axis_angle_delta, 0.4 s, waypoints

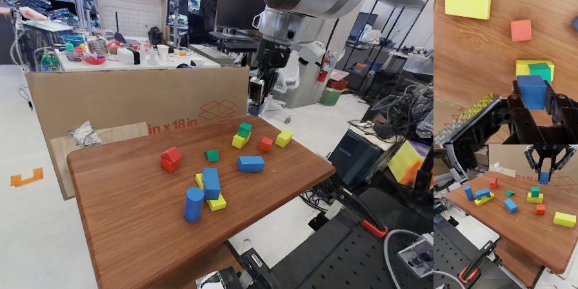R 630 -109 113, 2 0 -100, -44 90 -1, 29. Camera 278 298 333, 63 -53 -57, -54 -82 17

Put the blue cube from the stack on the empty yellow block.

position: -1.0 -0.3 0.6; rotation: 0.03 0.58 0.81 1.2; gripper: 0.0
